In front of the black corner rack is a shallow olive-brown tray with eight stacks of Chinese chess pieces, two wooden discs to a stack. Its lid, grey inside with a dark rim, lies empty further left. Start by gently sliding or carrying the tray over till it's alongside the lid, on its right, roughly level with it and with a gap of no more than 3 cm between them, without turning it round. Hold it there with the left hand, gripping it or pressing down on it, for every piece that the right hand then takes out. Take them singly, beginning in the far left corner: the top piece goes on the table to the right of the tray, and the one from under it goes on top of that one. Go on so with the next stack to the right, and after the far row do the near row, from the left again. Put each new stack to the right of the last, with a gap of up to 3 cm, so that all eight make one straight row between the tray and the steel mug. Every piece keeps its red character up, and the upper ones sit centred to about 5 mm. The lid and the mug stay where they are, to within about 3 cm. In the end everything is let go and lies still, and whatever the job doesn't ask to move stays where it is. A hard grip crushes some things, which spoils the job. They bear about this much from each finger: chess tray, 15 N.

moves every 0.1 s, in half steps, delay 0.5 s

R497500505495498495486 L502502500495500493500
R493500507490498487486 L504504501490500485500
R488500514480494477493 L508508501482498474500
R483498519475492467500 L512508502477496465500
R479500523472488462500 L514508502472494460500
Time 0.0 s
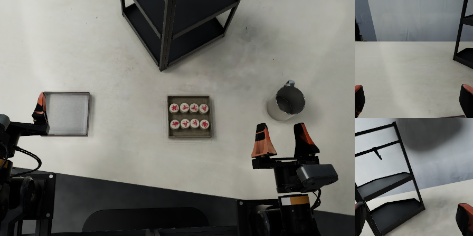C573 R567654292491498600594534509100 L427669311505521598600502494100

R477502526472486460500 L516508502471494456500
R476504528472484460500 L516510502469492454500
R474504528472482462500 L516510502469490456500
R474508528474480461500 L516510500467488456500
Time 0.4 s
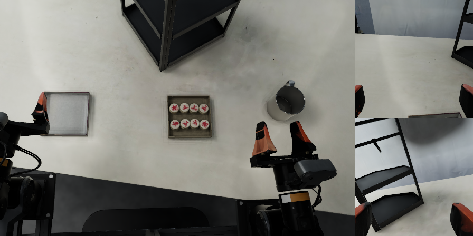C573 R566655294489506599595529509087 L428670311506526596600495495100

R472510528474478461500 L518510499468488458500
R470512529476476463500 L520512499466486459500
R468512529475474465500 L520512499466484459500
R466516527475472467500 L520510499466482461500
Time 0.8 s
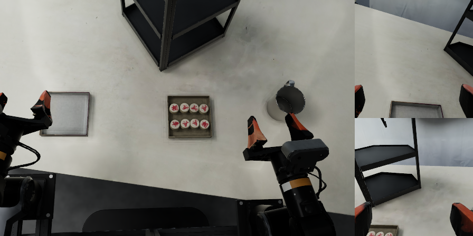C573 R562656298484526595598512514087 L430672311510540591596472501100

R464518528475470469500 L520510499466480463500
R463522526477470469500 L520510499464478465500
R461524526478470471500 L520512499463480469500
R459526526478470471500 L518512497461478471500
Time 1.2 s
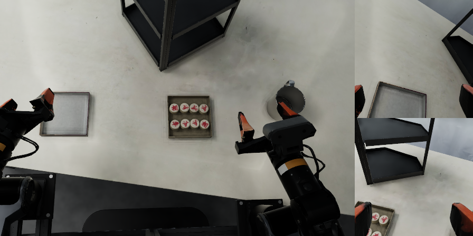C573 R557658302480544588596493525087 L433674310515554583588454514100

R459528524478468471500 L520514497462478473500
R459530522478466473500 L523514495462478473500
R459532520478464473500 L523514495462476473500
R456536519478462477500 L523514493462476475500
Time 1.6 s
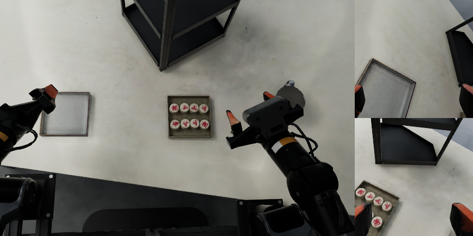C573 R552661305476558578590483541087 L436676310519564575575442531100

R454540517478462477500 L527514492460474476500
R452542515479462479500 L529514492460474476500
R451544513479462481500 L529516490458474478500
R453550511479460481500 L529516490459474480500
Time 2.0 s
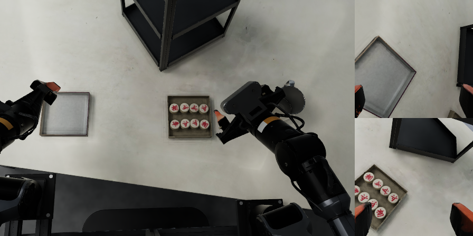C573 R545667309473572564577476559087 L438678310520575562560440553100

R453552509479460483500 L529518488457472482500
R452556505480458485500 L529518488457472484500
R452560503478458485500 L530520487458472486500
R452564501478458487500 L530522485456470488500
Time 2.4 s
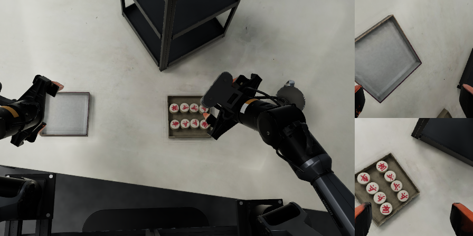C573 R537675312472585545557477579087 L441681309523585547542448575100

R455564499478460489500 L530524485458472490500
R469544496485472492500 L523516489469480493500
R473540496487476496500 L521516489473482494500
R475536496489478496500 L519514489475484496500
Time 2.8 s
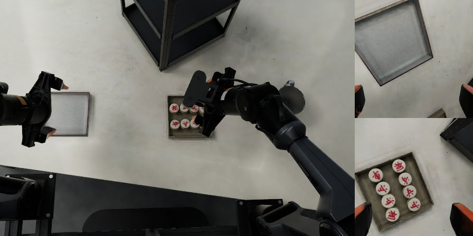C573 R530685313473592527535483592087 L445684307524592530525464590100

R477536495490478498500 L519514489477486497500
R479532495490482498500 L517512489479488497500
R483524496492486497500 L515510492483490496500
R485520496494488499500 L513508492486492498500
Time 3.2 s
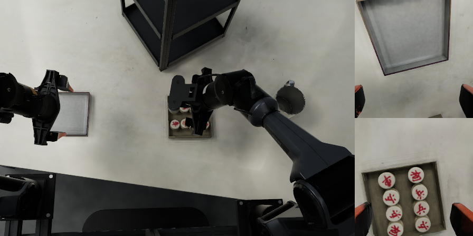C573 R524694313475596512515492599087 L448688306525596516510481598100

R488516498494490499500 L511506492486494498500
R490516498494492499500 L511506492488494498500
R490514498494492499500 L511506492488494498500
R489516496494492499500 L511506492488494498500
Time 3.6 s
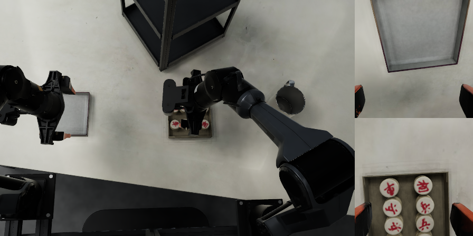C573 R521700312476597504504496600087 L450691306525596508503491600100

R491514495494492501500 L511506492488496498500
R493508497496494501500 L509502493490498499500
R496502499 L509500493494498499500
R496500499 L507500493494498499500
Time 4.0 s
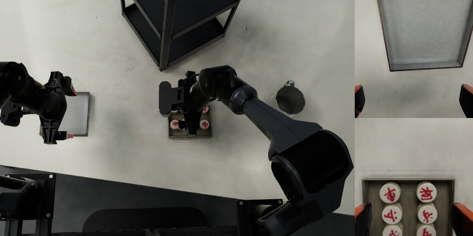C573 R519703312477597501500499600087 L451692305525597505500495600100

L507500493
L507500493
L505500495
L504500497
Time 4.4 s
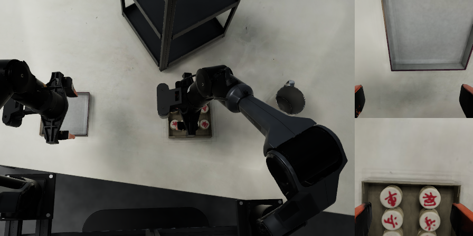C573 R518705312477597498496501600087 L451693305525597502497499600100

hold
hold
hold
hold
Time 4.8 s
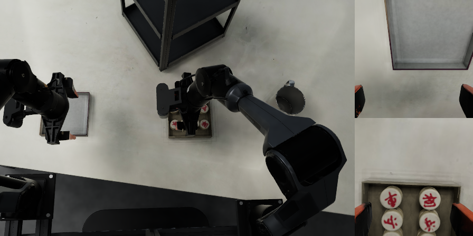C573 R518705312477597498495501600087 L452693304525597501497500600100

R494504499 L501504494
R486510498 L504508485
R488512498 L505512479500500498500
R492512501 L502514475
R497516505 L503512477
R499522506 L503512481506500497500
R501524506 L503512481506500497500
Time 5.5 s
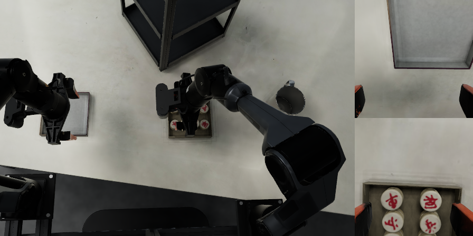C573 R518706311477597497495502600087 L452693304526597499497502600100

R503526504 L503512481506500497500
R502520500 L503512481506500499500
R504516499 L503514481
R500510500502502500506 L503514481
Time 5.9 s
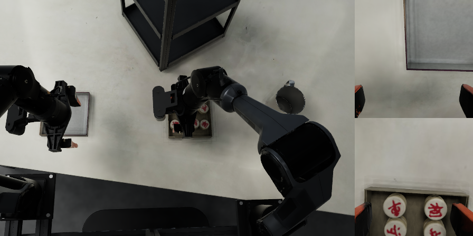C573 R516708310478597495494503600087 L453695299526596496497505600100

R494508503502502500506 L503514481506498497500
R484506502 L503512481506498497500
R474504502 L503512481
R460500506 L503512481
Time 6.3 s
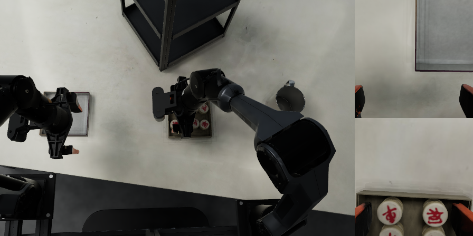C573 R516711311477597496494503600087 L454696296527596497498504600100

R450498505 L504514483504498497500
R440498505 L503514481
R436498503 L503514481
R434498504 L503514481
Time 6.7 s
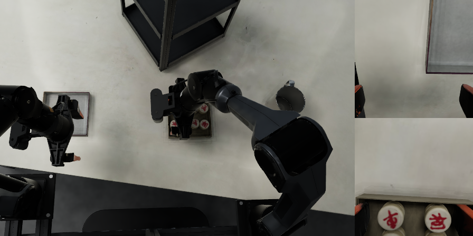C573 R515712310478597495494503600092 L454698292527596497498504600100

R436498501 L503514481506500497500
R436498501 L503514481506500497500
R435498499 L503514481506498497500
R435498499502504498500 L503514481
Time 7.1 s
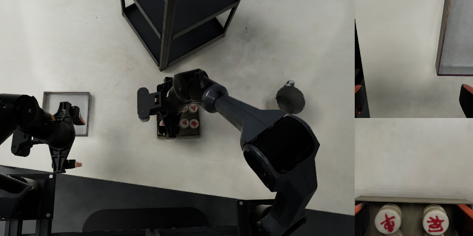C573 R505712311476597497495502600092 L455700288528596497498504600100

R436498501 L504514483
R436498501 L504514483504498497500
R436498501 L504512483
R437498501 L502510490
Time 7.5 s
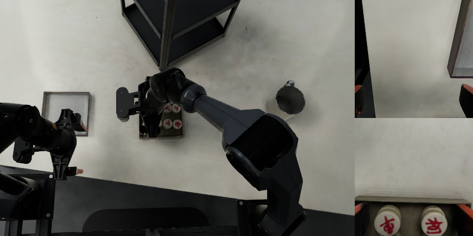C573 R495712311477597497495502600092 L456702285529596497499504600100

R446496502 L499506496
R458496504 L498504500
R466498505 L498502502
R472498504 L498504502
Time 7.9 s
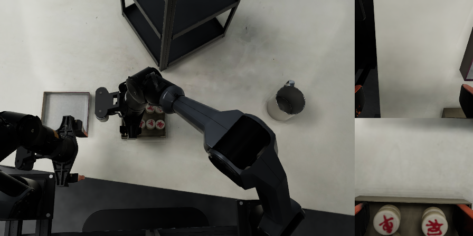C573 R481712310477597497496502600092 L457704281529596497499503600100

R477498505 L498504502
R481498505
R484496504
R486496504
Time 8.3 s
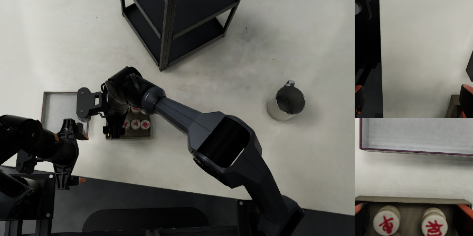C573 R473712310477597497496502600092 L457704280530595497498504600100

R486496504
R482496505
R484496504
R488496504
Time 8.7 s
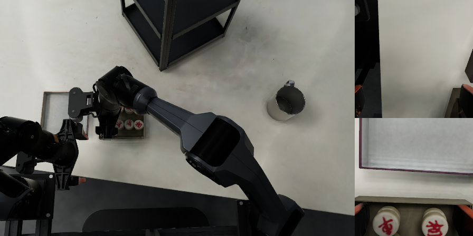C573 R468712310478597496496503600092 L457705280530595499498502600100

R490496503 L501498504
R492496501 L501498504
R494496501 L501498504
R494496499 L501498504
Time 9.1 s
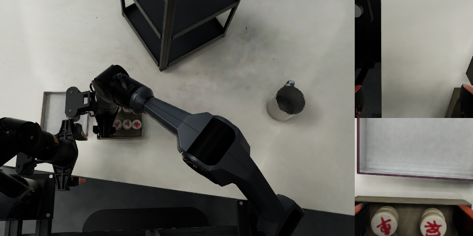C573 R467712310479598496496503600092 L457705280530595499496503600100

R494496499 L500498502
R494498499 L502498502
R494498499
R494498499
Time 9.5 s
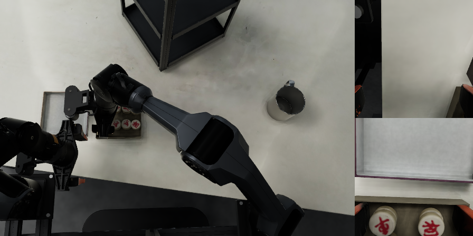C573 R466712311479598497496503600092 L457705280530595498497503600100

R494498499
hold
hold
hold
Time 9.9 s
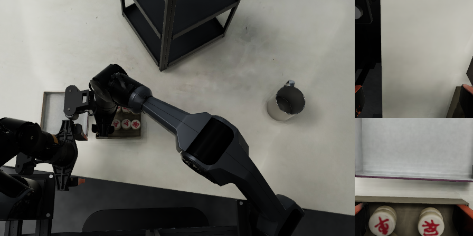C573 R466712311480598497497502600092 L457705280530595499497502600100

hold
hold
hold
hold
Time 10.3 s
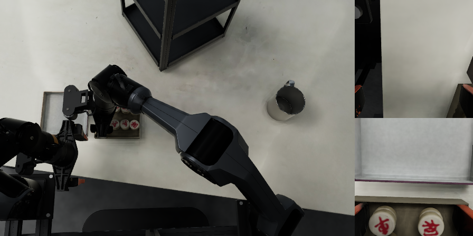C573 R465712311479598498498502600092 L457705280530595498498502600100

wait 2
R506492497
R508484499
R510468499
R510454499
R510460513499504504500 L497502496
R509472533499506508500 L495504491
R515486544498508512479 L508504501
R519492548498510512479 L522506511
R518498542499510510460 L533504521
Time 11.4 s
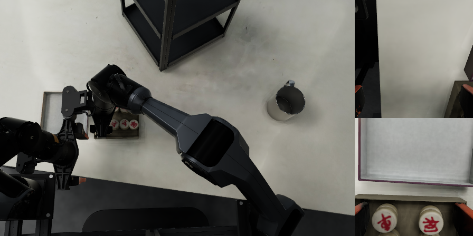C573 R465710310479598498495501600092 L458705281531595500498501600100

R515502534499512506463 L536506523
R514502526499512504478 L527504516
R513502522498512502495 L515514508
R513506520498512502500 L506522499
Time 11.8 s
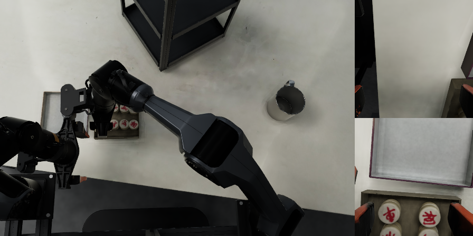C573 R465706310476597496491502600082 L458704281531595501498500600100

R511506521498512502500 L504522497
R511504519498512502500 L501522494
R509502519498512502500 L499524490
R507502517498512502500 L494524485496506503500
